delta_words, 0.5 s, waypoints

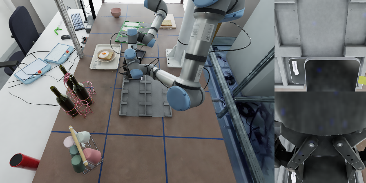R -43 907 884, 1 89 -45, -100 3 4, 76. L -44 908 850, 2 93 36, -100 0 4, 76. Camera 995, -1 82 58, 100 1 0

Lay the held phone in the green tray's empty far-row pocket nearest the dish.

R away 1 tipaway 0 close 41 L right 0 tipaway 0 open 11
